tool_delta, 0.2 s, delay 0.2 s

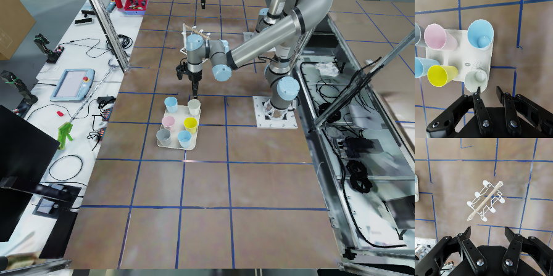R -6 593 1287, 5 100 -8, -4 8 100, 84. L -41 787 716, 0 99 -12, 0 12 99, 41. Camera 910, 3 88 48, 100 -4 0

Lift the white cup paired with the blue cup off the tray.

L503499535500500500501
